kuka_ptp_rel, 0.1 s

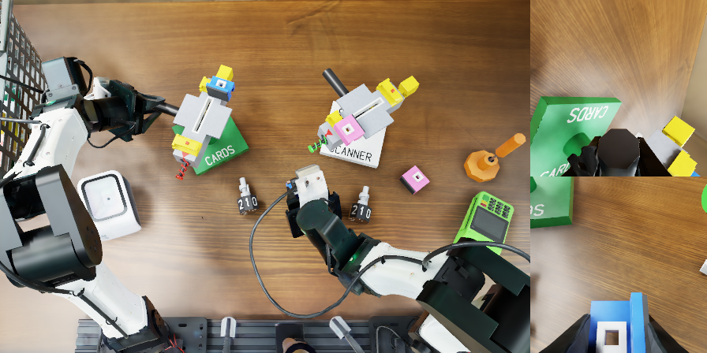R joints 49 93 22 34 22 17, 277 -26 44, 76 31 -57, 37 -93 -1, 34. L joints 16 110 72 -28 42 -54, 440 258 97, 49 -57 -67, 66 -26 70, 20. Camera 30 32 906, 30 1 -95, 0 -100 -1

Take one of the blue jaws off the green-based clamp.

R: PTP_REL {A1 0.15, A2 0.99, A3 -0.11, A4 0.92, A5 0.18, A6 0.20}
R: GRIP(23.4)
L: GRIP(13.5)
